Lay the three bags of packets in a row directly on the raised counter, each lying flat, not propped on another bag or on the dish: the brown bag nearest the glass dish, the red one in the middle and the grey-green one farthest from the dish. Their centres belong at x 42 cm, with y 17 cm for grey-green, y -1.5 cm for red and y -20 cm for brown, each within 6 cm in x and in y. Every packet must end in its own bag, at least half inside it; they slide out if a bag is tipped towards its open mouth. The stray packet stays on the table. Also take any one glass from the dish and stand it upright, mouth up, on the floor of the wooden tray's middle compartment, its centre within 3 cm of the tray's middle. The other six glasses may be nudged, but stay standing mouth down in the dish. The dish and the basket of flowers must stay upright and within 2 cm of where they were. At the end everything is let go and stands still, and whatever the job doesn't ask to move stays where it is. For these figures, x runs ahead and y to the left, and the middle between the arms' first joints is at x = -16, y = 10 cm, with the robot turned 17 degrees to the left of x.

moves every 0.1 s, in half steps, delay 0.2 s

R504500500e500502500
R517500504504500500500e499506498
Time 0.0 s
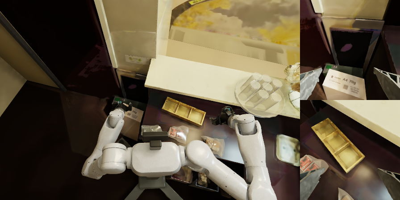C563 R610753351478581554591498541082e616702239 L456791394507561579599502490083e422769273

R536502510511498502500e499512496
R552506508515498501500e498518494
R567514502515498501500e498522494
R577524494515496499500e498528494
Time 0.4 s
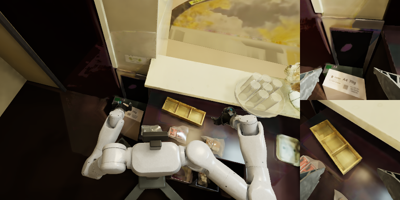C563 R614754353477578558591496542082e616704239 L456791394507561579599502490083e422769273

R585540481514494497500e498532494
R585556464511490496500e496534495
R581574443505486496500e496536495
R573590427500484494500e497538497
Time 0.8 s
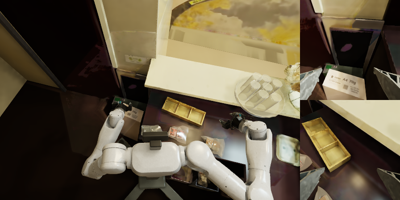C563 R629760350475573564587489547082e616709238 L456791394507561579599502490083e422769273

R561604413493482494500e495538498
R544614398490478495500e495538498
R532616387486476497500e496538500
R519612381482476498500e494534500
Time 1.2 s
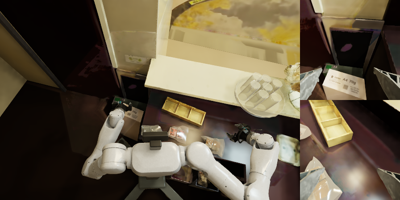C563 R643782332468576557577486562082e615717237 L456791394507561579599502490083e422769273

R509602383480476499500e496532501
R501590390481478501500e496528501
R498572405484482502500e496522501
R496552427488486502500e496518501
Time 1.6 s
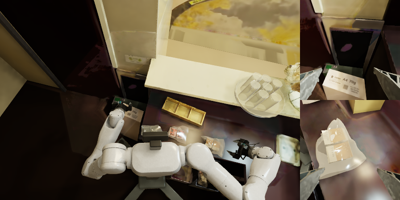C563 R645801310461583541565493576082e614722237 L456791394507561579599502490083e422769273

R496530456493492503500e498512501
R498512484e500506500
R501502497
hold
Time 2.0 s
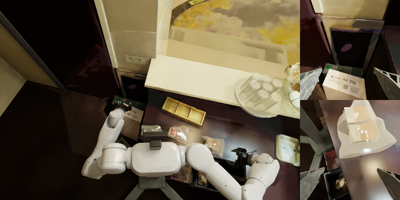C563 R644810298457585531558500581082e614725238 L456791394507561579599502490083e422769273

hold
hold
R498510501503498503460
R497520503505496507460
R495524504505496509462e523490526
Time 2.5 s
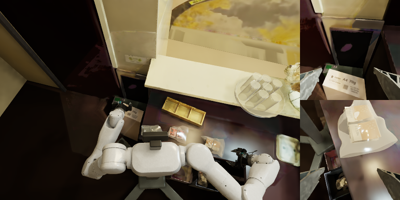C563 R644811297456585531558500582076e614725238 L456791394507561579599502490083e422769273

R497522508505494507481e527482531
R495524498500492506493
R493522503503494507500
R489520506505496509500
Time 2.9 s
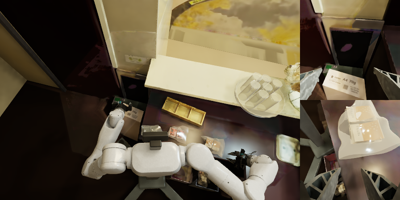C563 R643815298451581532555500584031e618725242 L456791394507561579599502490083e422769273

R488518509505496509500e520496529
R485516510505494509500e520490529
R484516504502492506500
R483512506
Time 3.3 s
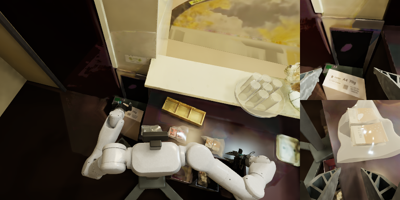C563 R640819300445576534552499585031e620727247 L456791394507561579599502490083e422769273

R481508512
R476504511e502488499
R476502509e504486499
R483502500
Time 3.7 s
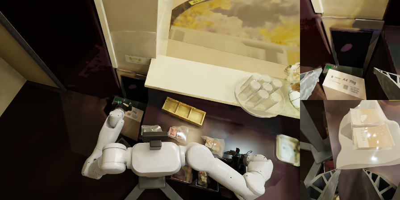C563 R637821302443575535550498587031e621727249 L456791394507561579599502490083e422769273

R493502498499500503470
R499500498498500501470
R500500500500500500483
hold
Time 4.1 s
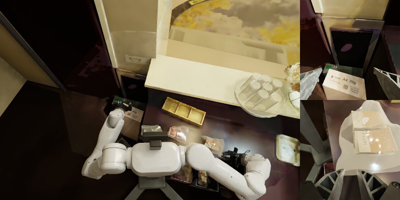C563 R635821302442574534550500587009e621725248 L456791394507561579599502490083e422769273

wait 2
R501490502
R500480500
R499476498
R499476496
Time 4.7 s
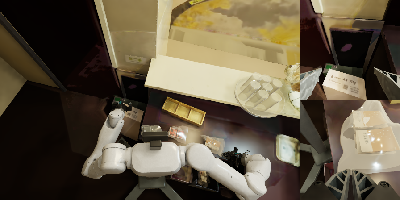C563 R635820303442574534550499587001e621725248 L456791394507561579599502490083e422769273

R499474498
R499474498e503472497
R499474498e504470499
R500476494
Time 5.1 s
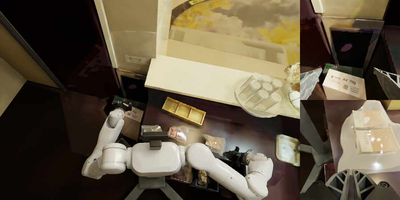C563 R635815303442574534550499587001e621721246 L456791394507561579599502490083e422769273

R499486496
R499496498
hold
hold
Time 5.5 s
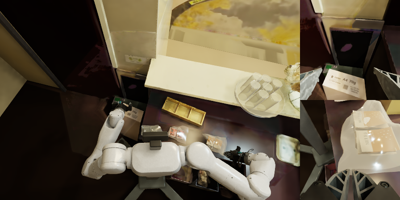C563 R635811303442574534550499587001e621718246 L456791394507561579599502490083e422769273

hold
R503492507e500498500
R508472533502504499500e503492501
R513442568506506498500e503484503
R512412594507508497500e504478505
R507386609507508497500e505474507
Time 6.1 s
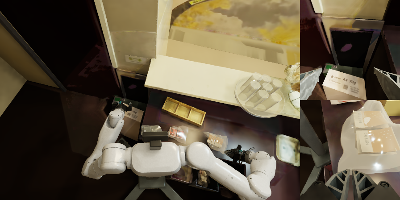C563 R636808307443574536552499585001e621717246 L456791394507561579599502490083e422769273

R497368610508506499500e505472509
R483358607508502499500e506472511
R467358594506500500500e506472511
R455366579505498502500e505474509
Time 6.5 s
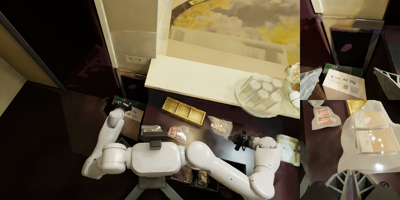C563 R636781331447573543558494581001e623711247 L456791394507561579599502490083e422769273

R454384558e504476509
R460412541503496501500e503482507
R472448521e501488504
R488480507e501496502
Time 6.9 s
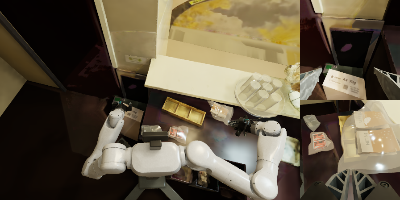C563 R629759343445571545558493581001e623707249 L456791394507561579599502490083e422769273

R496496501
hold
hold
hold
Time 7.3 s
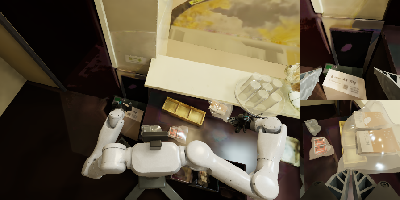C563 R627754344445570545557493582001e624705250 L456791394507561579599502490083e422769273

R499496515500504500500e502496506
R503484552502512499500e511484524
R501476598500522500500e518470547
R497482627496530501500e524466570
R491500638493534503500e525470583
R483520630491532504500e522482586
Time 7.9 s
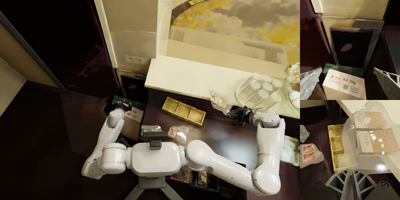C563 R627750359451570552568493573001e626703256 L456791394507561579599502490083e422769273

R479538608487528505500e518494581
R480544578485524506500e512504566
R485536544488514502500e507506542
R491520516496504500500e503504518
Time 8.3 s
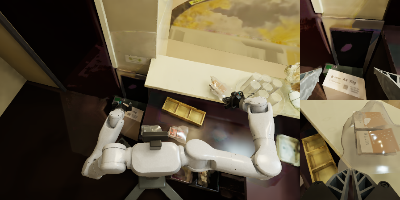C563 R625753383462572558583499556001e630699270 L456791394507561579599502490083e422769273

R500506504
hold
hold
hold
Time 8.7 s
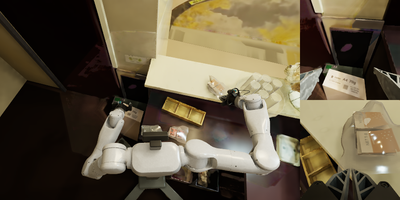C563 R624757387464574557585501552001e631700275 L456791394507561579599502490083e422769273

R500506500
R500512500
R498518501
R496520501
R496516500
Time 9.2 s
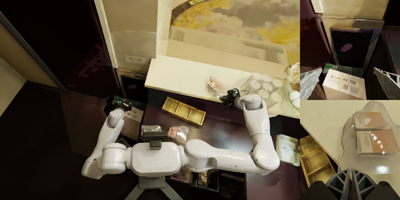C563 R624758387465574558585500552001e631700275 L456791394507561579599502490083e422769273

R497510499
R497504499500500500530
R497502499500500500530
R499502498498500501521
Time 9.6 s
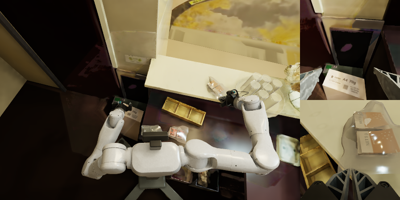C563 R624760387464574558585501552005e631700275 L456791394507561579599502490083e422769273

hold
hold
hold
hold
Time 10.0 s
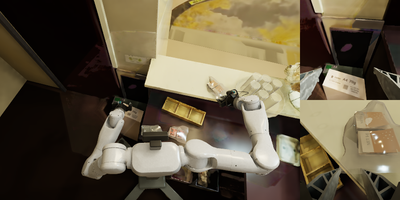C563 R624761387464574557585501552030e631700275 L456791394507561579599502490083e422769273

R506500493
R510498486
R514496482
R514496480
R508498486
R506498487
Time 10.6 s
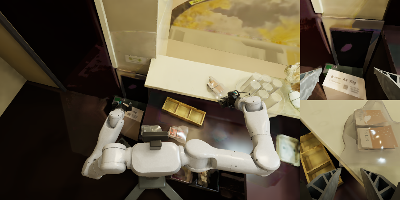C563 R625760384464574557585501552030e630699273 L456791394507561579599502490083e422769273

R506496487
R508496486
R507494489
R507494489
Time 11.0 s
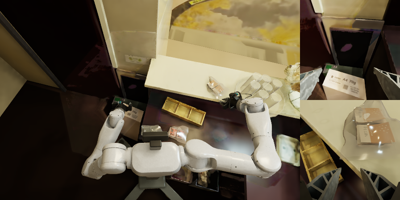C563 R627759382464574557585501552030e630698272 L456791394507561579599502490083e422769273

R505494490
R505494492
R507490489
R508486486
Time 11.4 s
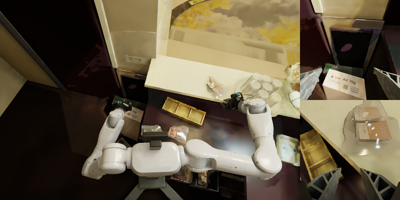C563 R628759380464574557585501552030e629697270 L456791394507561579599502490083e422769273

R510480488
R507478491
R505484496
R504494499
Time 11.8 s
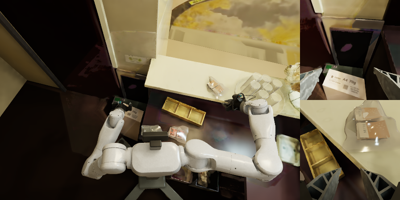C563 R629756378464574557585502552030e629696269 L456791394507561579599502490083e422769273

hold
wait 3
R500512496501498497500e499500498
R495550487499492492500e500502500
R482600470494484485500e501506504
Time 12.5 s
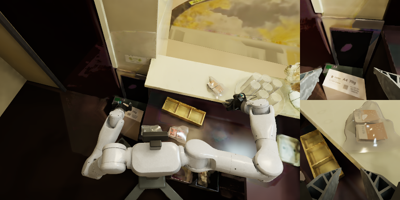C563 R630755377464574557585501552030e629696268 L456791394507561579599502490083e422769273

R464640450491474482500e503508507
R440664427490464485500e504510509
R417670405492458490500e504512511
R389662384493454498500e504512509
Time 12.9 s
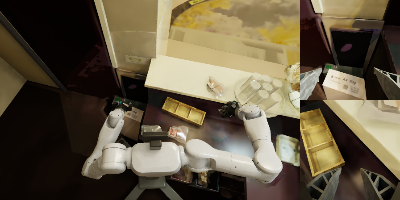C563 R627776370466579551577492564030e629697268 L456791394507561579599502490083e422769273

R368638366495452508500e504512509
R357608360496454517500e503512507
R358576362498462522500e502510506
R370544376499470526500e502508506
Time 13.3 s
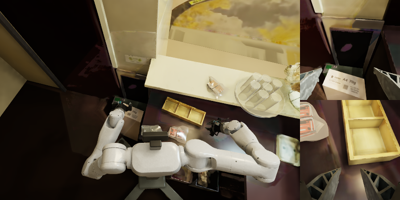C563 R606805348453581536552493585030e630699270 L456791394507561579599502490083e422769273

R395520399498478524500e501506504
R435506437497488516500e501504502
R471502475499496509500e501502502
R490500495
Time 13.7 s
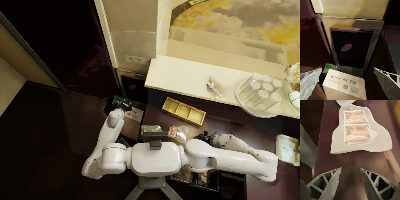C563 R582814324435572524534500594030e630700271 L456791394507561579599502490083e422769273

hold
hold
hold
R494508500501498504500
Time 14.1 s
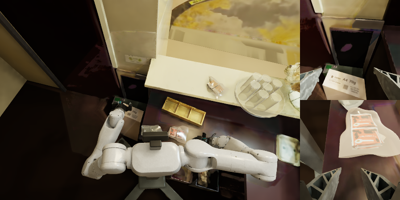C563 R581814324433571524534500594030e630701271 L456791394507561579599502490083e422769273

R490516502504494509500
R487522501502494512500
R485522501502494512500
R484518502502494512500
R482516503502494510500
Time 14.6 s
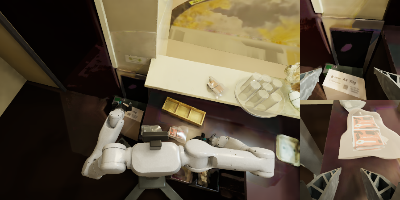C563 R579817324427565523530500595030e631705276 L456791394507561579599502490083e422769273

R478514504502494510500
R476510505502494512500
R476508505503496507500
R478508504
